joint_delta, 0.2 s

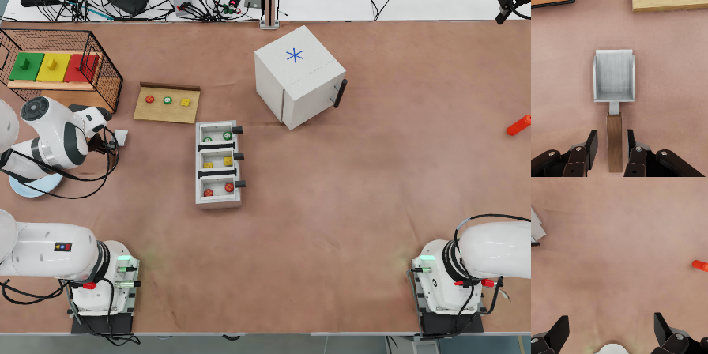R joints 1 -12 -2 -99 0 85 -5, 474 -533 502, -4 0 -100, 7 -100 0, 89. L joints -2 1 5 -167 -13 175 26, 369 569 50, 14 -2 -99, -15 -99 0, 35. Camera -90 27 1044, 34 0 -94, 0 -100 0

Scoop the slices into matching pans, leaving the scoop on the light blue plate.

L504548473525423516549501
